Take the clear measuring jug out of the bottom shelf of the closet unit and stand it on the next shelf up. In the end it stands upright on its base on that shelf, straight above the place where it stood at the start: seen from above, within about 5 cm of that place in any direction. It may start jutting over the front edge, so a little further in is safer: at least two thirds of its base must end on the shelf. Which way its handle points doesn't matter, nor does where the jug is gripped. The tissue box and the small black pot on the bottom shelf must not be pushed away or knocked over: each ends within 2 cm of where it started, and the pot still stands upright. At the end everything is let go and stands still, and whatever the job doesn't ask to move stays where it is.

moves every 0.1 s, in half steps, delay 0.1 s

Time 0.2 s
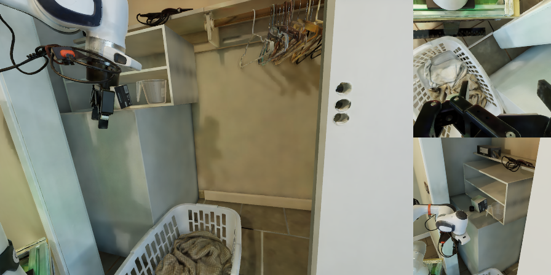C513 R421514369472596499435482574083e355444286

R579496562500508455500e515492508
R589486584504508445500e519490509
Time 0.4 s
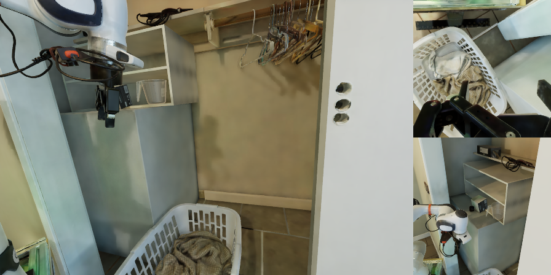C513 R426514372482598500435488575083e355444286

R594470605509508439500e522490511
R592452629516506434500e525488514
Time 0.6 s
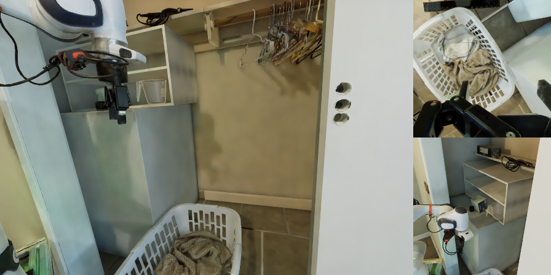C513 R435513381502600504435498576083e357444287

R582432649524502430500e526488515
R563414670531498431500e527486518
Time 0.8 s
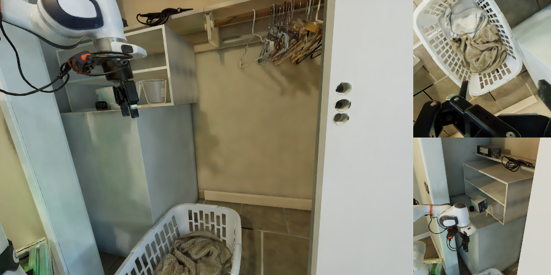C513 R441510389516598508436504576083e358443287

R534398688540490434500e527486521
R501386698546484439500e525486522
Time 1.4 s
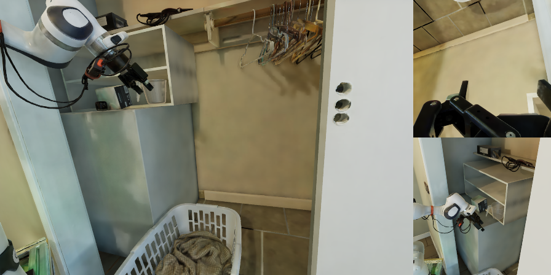C513 R437486432551572547427508568083e362441290

R368400647547462477500e518490522
R363414622540464485500e515492519
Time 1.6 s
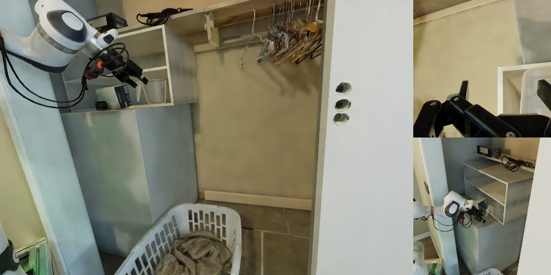C513 R427478443550561561420505560083e363440291

R374428597533468489500e514492518
R395444573527474494500e512494516
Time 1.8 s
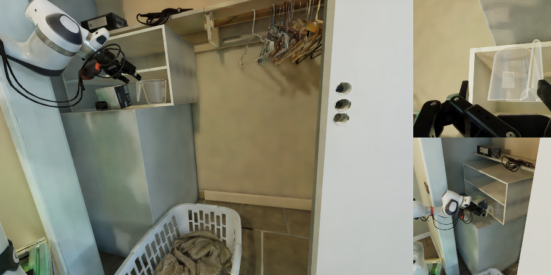C513 R416473451546554571415503553083e363440292

R428460551518482497500e509494514
R461474532511490499500e508496512
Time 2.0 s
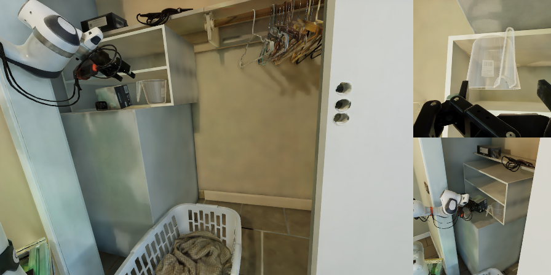C513 R409470455542549577412501547083e364440293

R483482519507496501500
R494486513
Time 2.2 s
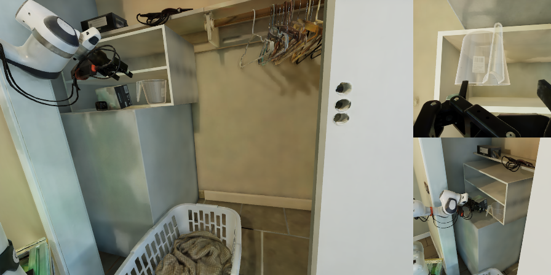C513 R408469456541548577411501546083e364440293

R495488512
R495490512
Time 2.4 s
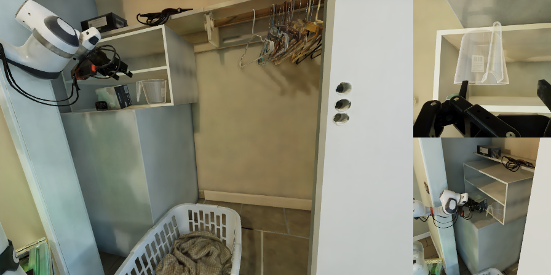C513 R408469456541548578411501546083e364440293

R495490512
R496492510
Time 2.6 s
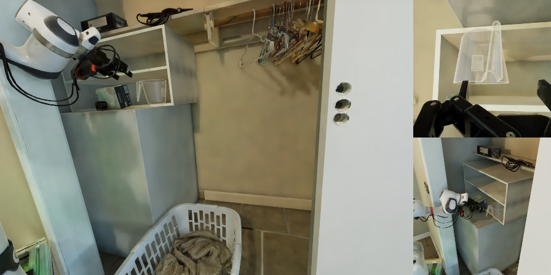C513 R407468456541547578411500546083e364440293

R498494509
R499496504
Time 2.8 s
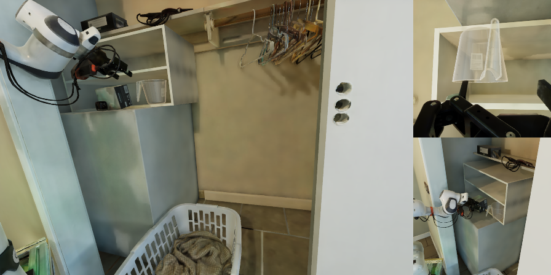C513 R407468457541547578411500546083e364439294

hold
hold
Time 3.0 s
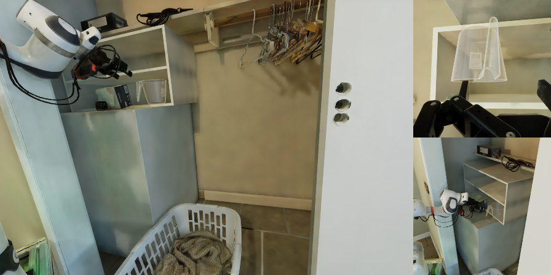C513 R407468458540547578411500546083e365439294

hold
hold
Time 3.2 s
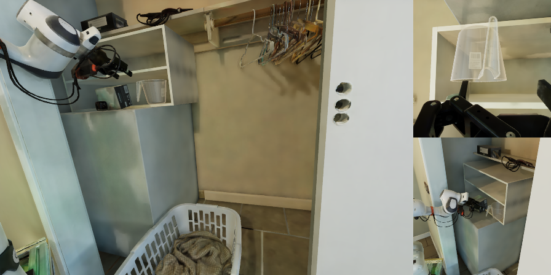C513 R407468458540547579411499546083e365439294

hold
hold
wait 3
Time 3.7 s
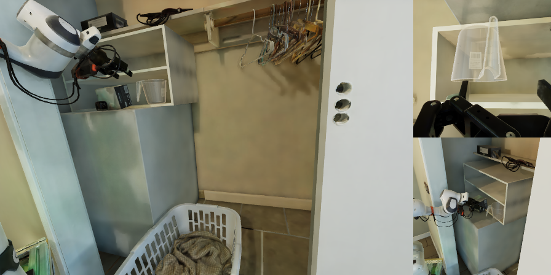C513 R407468458540547579411499546083e365439294

hold
R515516519499506499500
R528526538499512499500
R536530547500514500500
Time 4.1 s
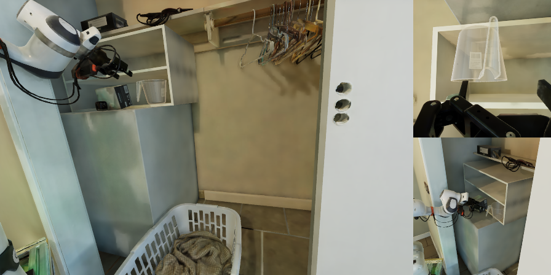C513 R408469458542547578412500547083e365439296

R539530556500514500500
R536524556500512500500
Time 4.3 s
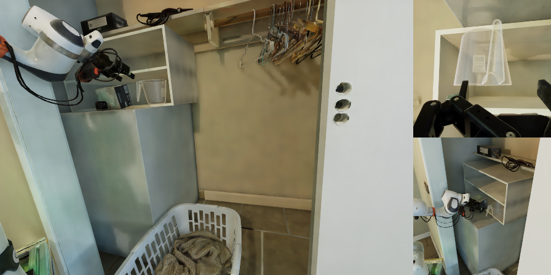C513 R411472462545547576414500551083e364438301

R530518551500512500500
R524512542501510499500
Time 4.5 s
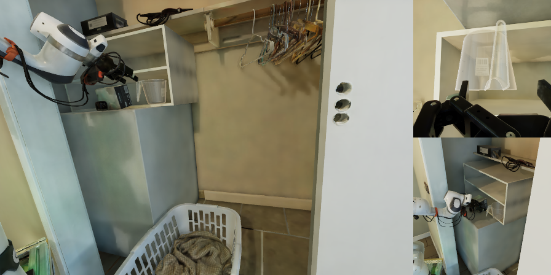C513 R412474464546548575415500553083e364438304

R521508534501508499500
R519506527501508499500
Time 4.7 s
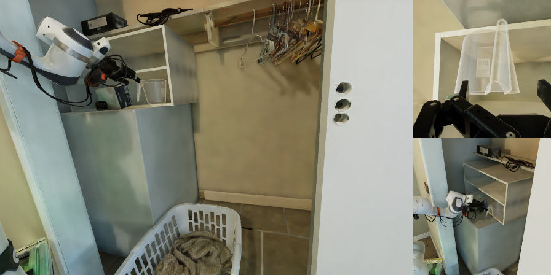C513 R414475467548547574416500554083e364437307

R519506524500508500500
R515504519
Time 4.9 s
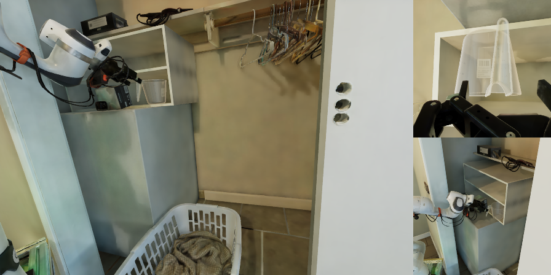C513 R414475468549547574417500555083e364437309

R515506519
R515506519
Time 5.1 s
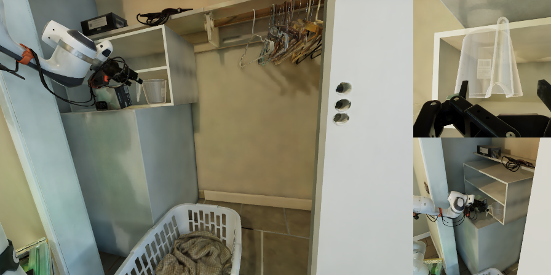C513 R415476469549547574417499556083e365437310

R515506519
R514504515
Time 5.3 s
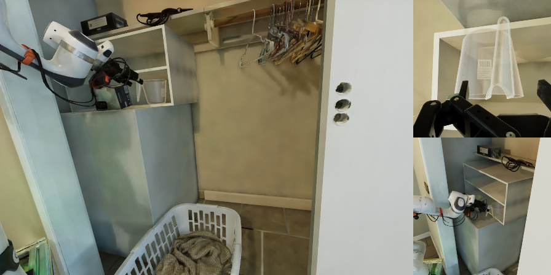C513 R416476470549547573417499556083e365437311

R511502512
R508500509
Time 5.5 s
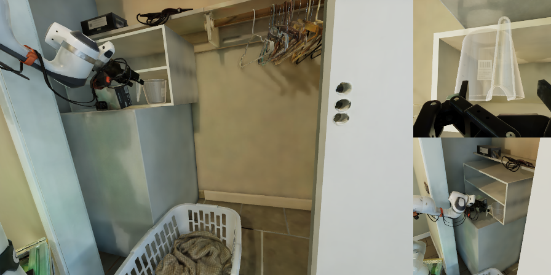C513 R416476470549547573417499556083e365437311

R507500507
R507500507
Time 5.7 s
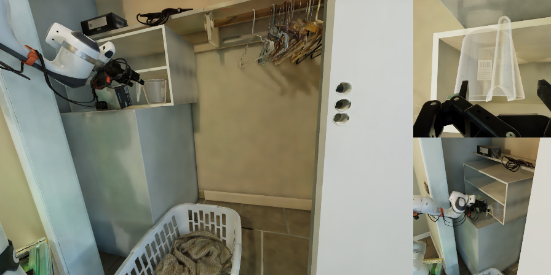C513 R416476470549547573417499556083e365437312

R506500505
R504500504
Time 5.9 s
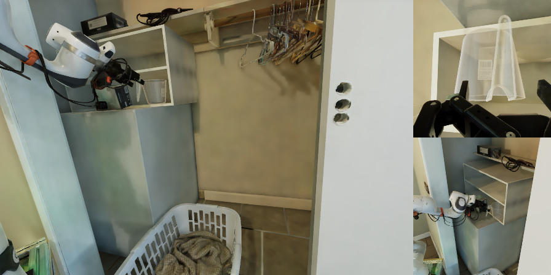C513 R416476471550547573418500557083e365437312

hold
hold
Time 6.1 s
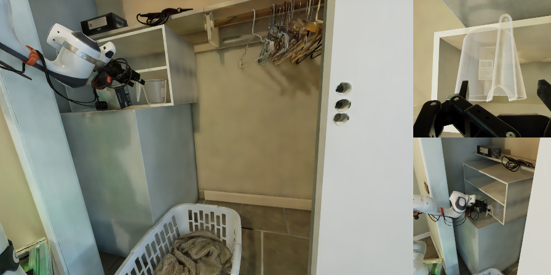C513 R417476471550547572418500557083e365437313

hold
hold
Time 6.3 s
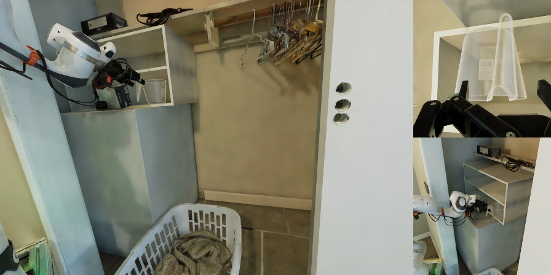C513 R417476471550547572418500557083e365437313

hold
R499500499500500500460
R499500499500498500460
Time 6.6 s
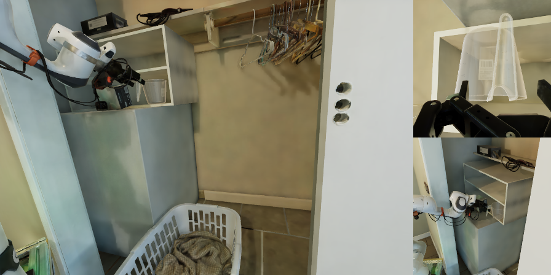C513 R417476471550547572418500557075e365437313

R499500499500500500460
R499500499500498500460
